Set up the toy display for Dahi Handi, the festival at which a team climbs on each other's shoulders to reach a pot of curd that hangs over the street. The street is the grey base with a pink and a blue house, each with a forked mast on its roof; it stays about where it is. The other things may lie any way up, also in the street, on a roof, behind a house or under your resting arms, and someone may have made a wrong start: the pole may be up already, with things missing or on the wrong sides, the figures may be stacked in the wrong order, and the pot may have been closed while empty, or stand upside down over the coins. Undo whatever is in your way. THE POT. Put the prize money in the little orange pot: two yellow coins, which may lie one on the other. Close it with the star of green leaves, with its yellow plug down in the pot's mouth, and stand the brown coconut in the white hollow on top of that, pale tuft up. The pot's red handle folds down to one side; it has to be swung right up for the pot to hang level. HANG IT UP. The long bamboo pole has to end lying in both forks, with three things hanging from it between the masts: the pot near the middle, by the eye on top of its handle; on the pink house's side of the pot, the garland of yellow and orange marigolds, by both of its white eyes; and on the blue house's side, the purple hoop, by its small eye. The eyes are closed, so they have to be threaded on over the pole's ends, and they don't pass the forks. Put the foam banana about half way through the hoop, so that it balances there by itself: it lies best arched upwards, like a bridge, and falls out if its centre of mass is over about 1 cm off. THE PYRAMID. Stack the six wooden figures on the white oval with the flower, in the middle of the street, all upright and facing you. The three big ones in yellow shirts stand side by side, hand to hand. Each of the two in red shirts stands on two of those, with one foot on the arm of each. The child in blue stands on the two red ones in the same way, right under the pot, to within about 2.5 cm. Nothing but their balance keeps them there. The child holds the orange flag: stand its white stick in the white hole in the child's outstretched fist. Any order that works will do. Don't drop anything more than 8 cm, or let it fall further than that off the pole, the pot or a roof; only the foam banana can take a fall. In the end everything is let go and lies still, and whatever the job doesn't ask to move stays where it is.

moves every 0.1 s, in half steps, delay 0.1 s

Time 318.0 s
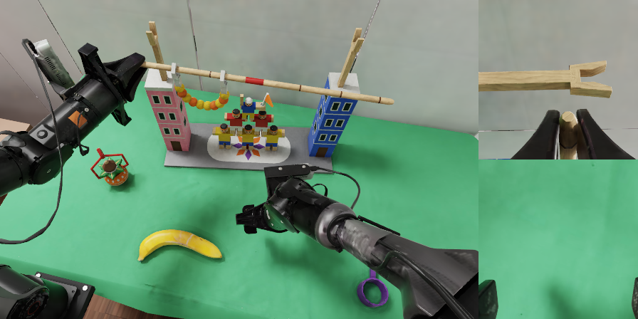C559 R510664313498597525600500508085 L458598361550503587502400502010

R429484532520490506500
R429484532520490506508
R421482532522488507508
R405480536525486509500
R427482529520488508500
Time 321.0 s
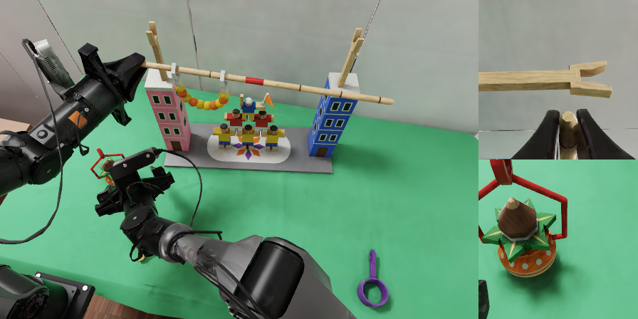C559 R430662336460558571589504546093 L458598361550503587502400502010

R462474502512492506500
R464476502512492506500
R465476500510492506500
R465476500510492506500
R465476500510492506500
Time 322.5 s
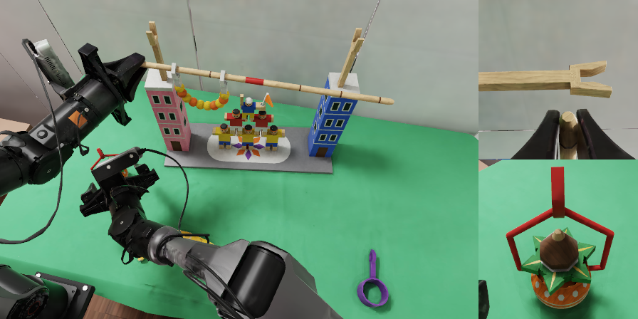C559 R423659337455551573586503551093 L458598361550503587502400502010

R500494500
R500496500
R500496500
R500496500
hold
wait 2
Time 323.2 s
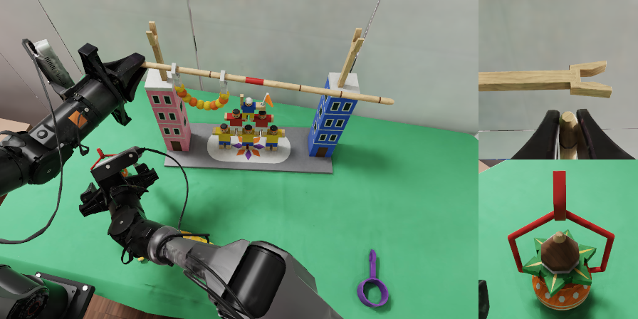C559 R423659337455551573586503551093 L458598361550503587502400502010

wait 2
R491502514
R484506528500502500500
R487508525
R492522528496504499500
R492528528495504497500
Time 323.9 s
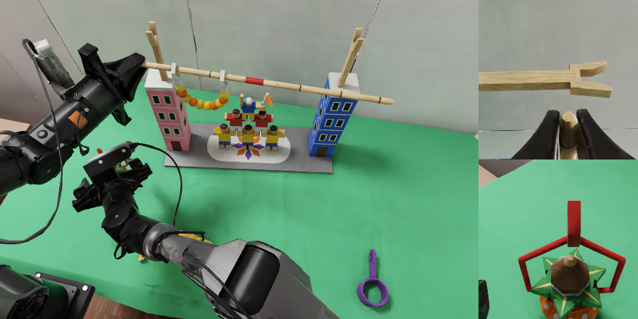C559 R419657340453549573585503552093 L458598361550503587502400502010

R492528526495504497500
R495526524496504499500
R501526522
R500526520
R502524518
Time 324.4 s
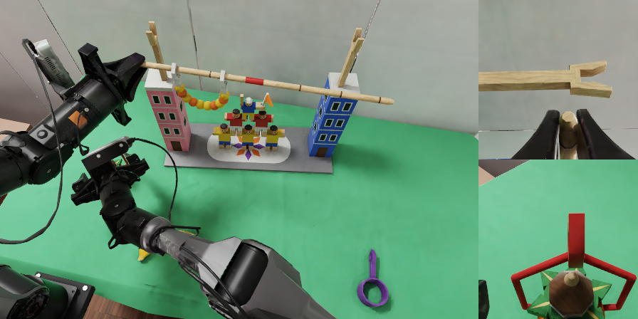C559 R416659344454550573586503552093 L458598361550503587502400502010

R502524518
R504524518
R504524518
R507522515
R508520510
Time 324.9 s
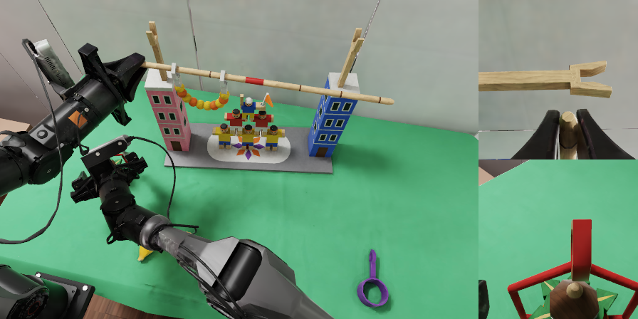C559 R415661346454550573585503552093 L458598361550503587502400502010

R510518508
R510516508
R510516508
R510516508
R510514508498504498460
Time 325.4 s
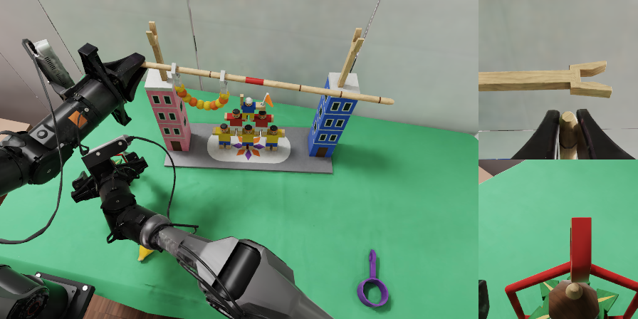C559 R415662346454551573586503552093 L458598361550503587502400502010

R507510505500502498460
R505504503500502498460
R502502502500502500460
R502502502500500498460
R502502500500500498460
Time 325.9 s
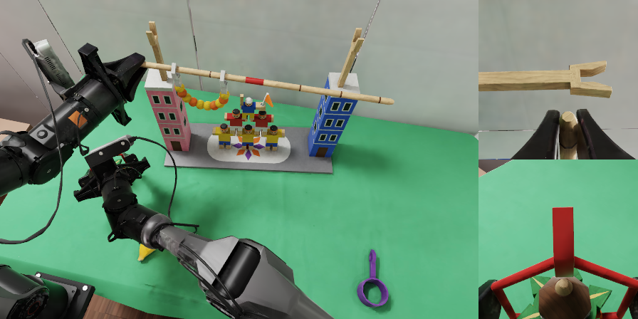C559 R416663347455551573586504550078 L458598361550503587502400502010

hold
hold
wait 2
R502476500
R500452498
R509450486501510504490
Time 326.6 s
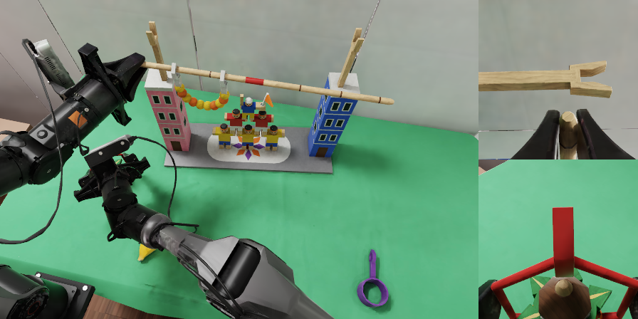C559 R417663347457553573587502550078 L458598361550503587502400502010

R513448475504518507490
R530452459505524511490
R543462447505526511490
R539470454502520510490
R550466466502518510490
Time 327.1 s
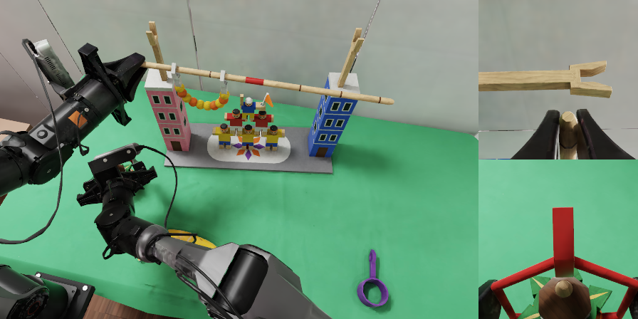C559 R425660340469553579594502535078 L458598361550503587502400502010

R559460472502514508490
R570456474500516508490
R573452479500514508490
R575450485500512508490
R575452489501512506490
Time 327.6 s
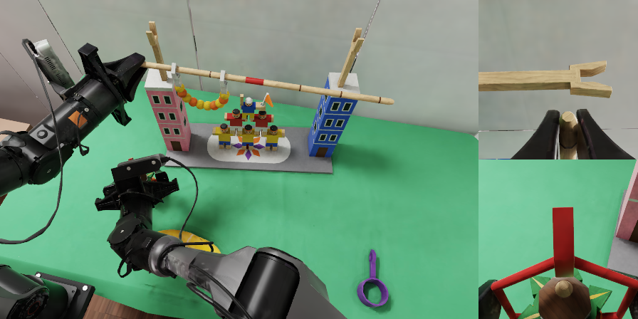C559 R441656335478554581597503525078 L458598361550503587502400502010

R554460496501508506490
R557460497501508506490
R565458498499508504490
R577456495499510504490
R553462498501506506490
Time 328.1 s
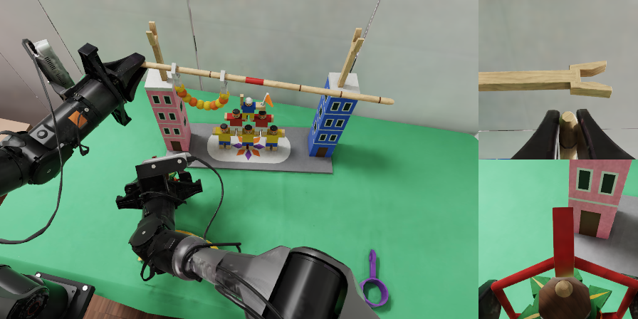C559 R455650334483556581598503519078 L458598361550503587502400502010

R555464498499508506490
R563464496499508504490
R574458494499508504490
R552466494501506504490
R556468496501506504490
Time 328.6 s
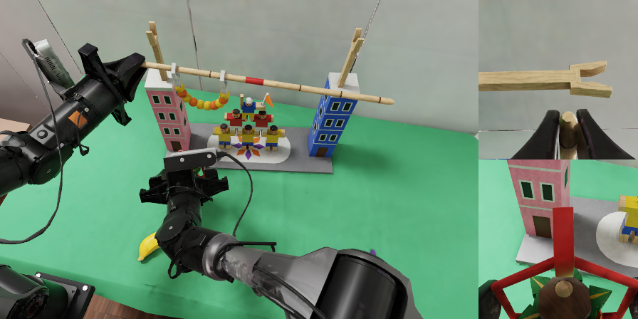C559 R469645334488557582599504512078 L458598361550503587502400502010

R564466494499506504490
R576462491499506504490
R552468494499504504490
R552470494499504504490
R557468491
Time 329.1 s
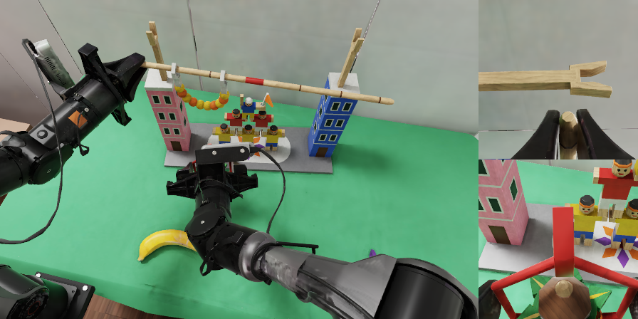C559 R482640334493557582600503506078 L458598361550503587502400502010

R569466489499504504490
R549472491
R549474491
R559472489501502504490
R567468487501502504490
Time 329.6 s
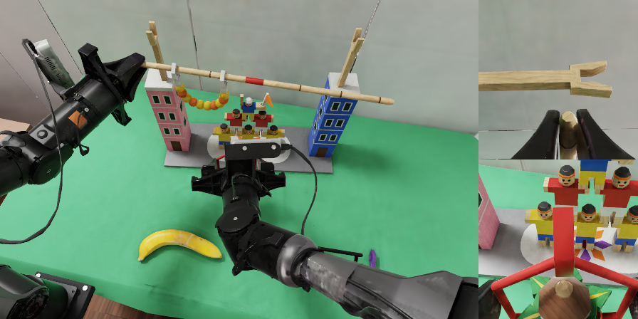C559 R496634332496558582600504503078 L458598361550503587502400502010

R547474491
R549476491499502506490
R557476489499502506490
R567472487501502506490
R547478491
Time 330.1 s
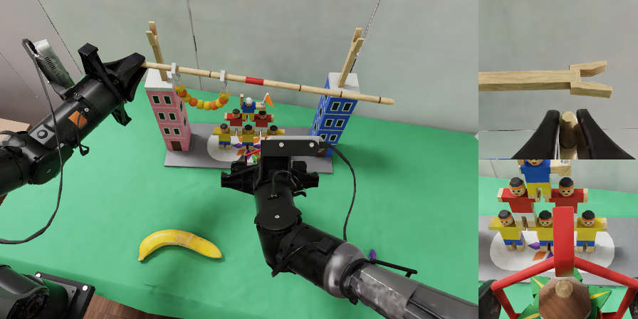C559 R511630331500558582600505497078 L458598361550503587502400502010

R547478491501502504490
R555476490501502504490
R567474487503502503490
R547480489
R545480490503502505490
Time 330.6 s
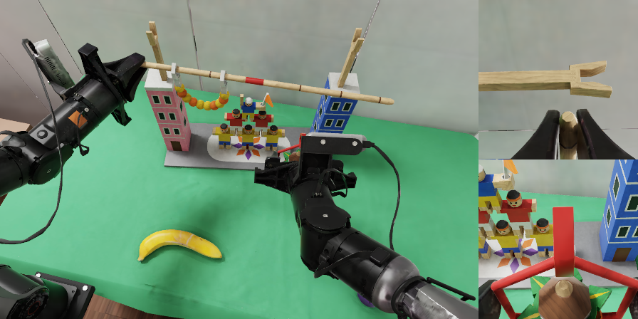C559 R525626330505557582599504491078 L458598361550503587502400502010

R553478490503502505490
R567474489505504505490
R545480490
R543478490505502503490
R549474491507502503490
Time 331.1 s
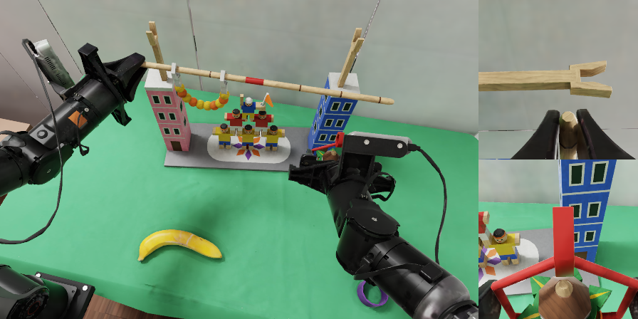C559 R538622328510556582599505485078 L458598361550503587502400502010

R563468490509504502490
R543476492507500503490
R541472499509500502490
R548466502511502502490
R560458503513504501490
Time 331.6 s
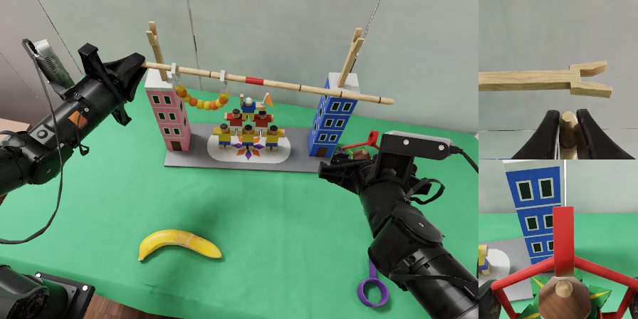C559 R552618327516554583598504479078 L458598361550503587502400502010

R557454518512502499490
R546452531510500500490
R532450540512498499490
R513464532511496502490
R500472535509492502490
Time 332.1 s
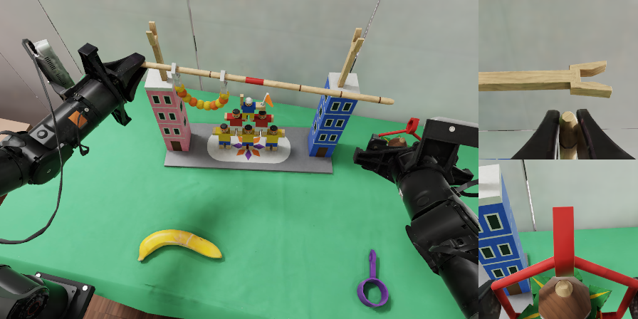C559 R565613330522551583596503473078 L458598361550503587502400502010

R490474539506490501490
R487474542508490500490
R485474532509492502490
R481478523509494502490
R475478518509494502490
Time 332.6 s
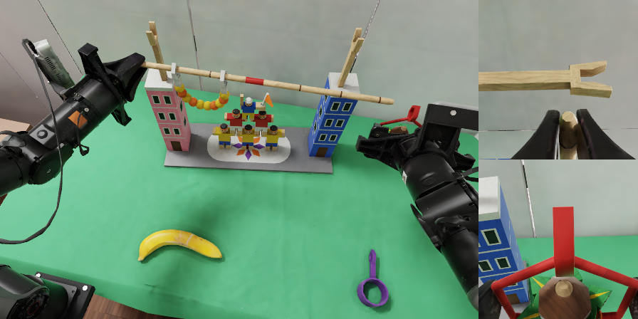C559 R565612334520552583597502475078 L458598361550503587502400502010

R472482514509494504490
R470484513507494505490
R470484513507496503490
R474484512507496503490
R482484510507498503490
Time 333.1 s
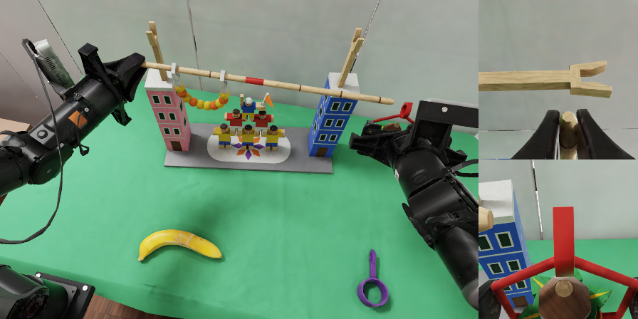C559 R561611335519552584597502476078 L458598361550503587502400502010

R486484509507496503490
R488484509507496503490
R488484509507496503490
R488484509507496503490
R490486508507496503490
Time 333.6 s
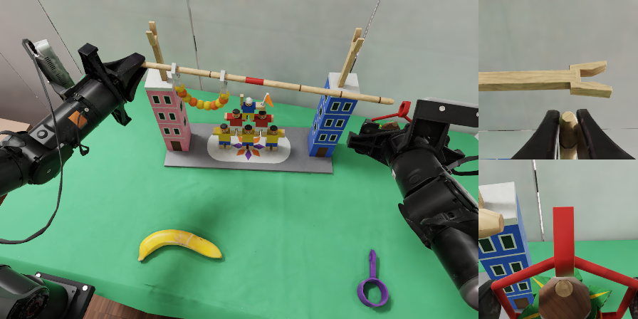C559 R561610336519551584597502476078 L458598361550503587502400502010

R491490506
R493494504
R495496503
hold
hold
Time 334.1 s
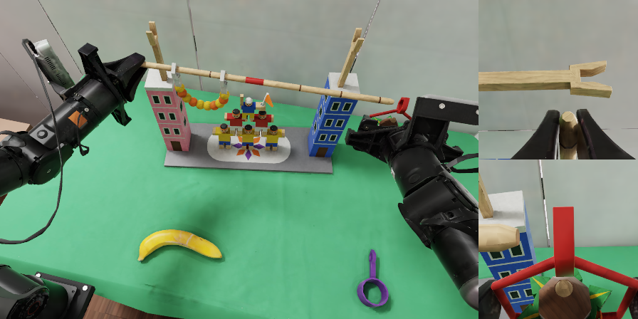C559 R560609337517549585597504478078 L458598361550503587502400502010

hold
hold
R496498499498500498490
R489494498496502499490
R491494498
R493500497494504499490
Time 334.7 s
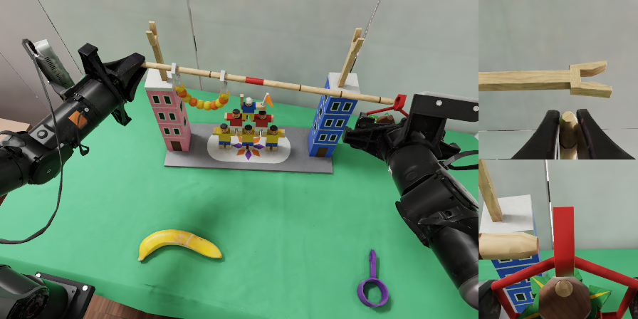C559 R557607337517549586598504479078 L458598361550503587502400502010

R493506497494504501490
R493508497496504501490
R491508498
R491506498
R494506499
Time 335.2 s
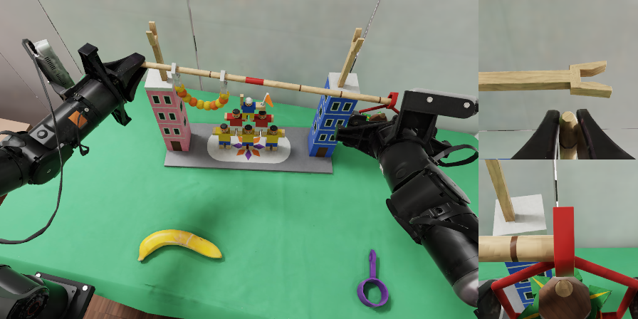C559 R554608338516550585598504479078 L458598361550503587502400502010

R496506499496504499490
R494504499
R496504499
R500504498
R505504497
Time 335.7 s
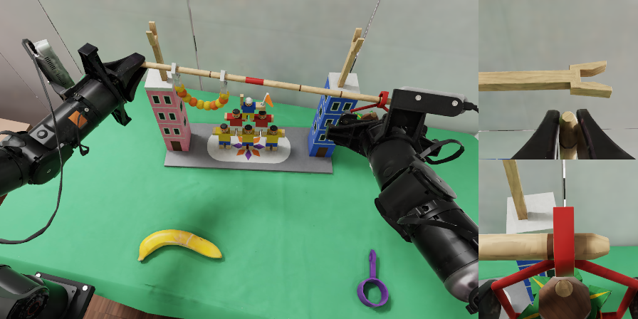C559 R551608338516550585598505479078 L458598361550503587502400502010

R509504496
R509504496
R509504496
R507504496
R506502499
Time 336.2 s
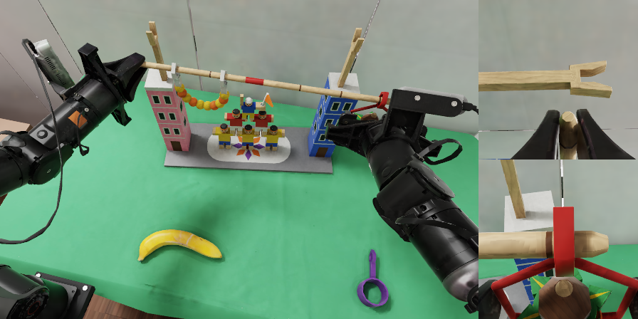C559 R552608338517551584597504478078 L458598361550503587502400502010

hold
hold
hold
R488500503
R476498503
R462498506
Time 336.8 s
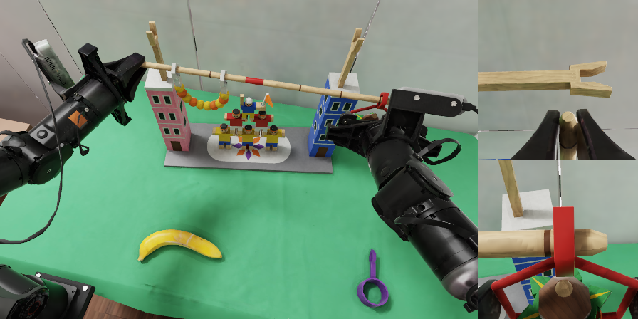C559 R551608338518551584597503477078 L458598361550503587502400502010

R457498508
R449500511
R443500513
R438500514
R436498514
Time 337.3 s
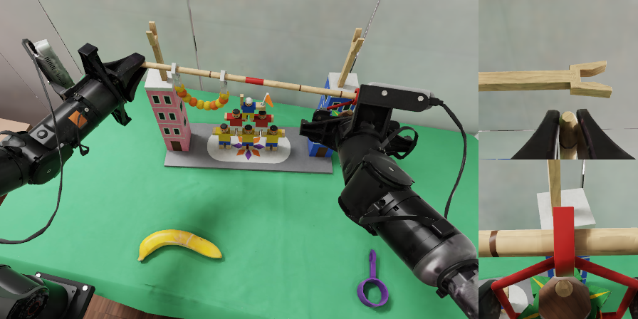C559 R539608341517551584597504478078 L458598361550503587502400502010

R435498513
R435498513
R437500512
R438500514
R436498514
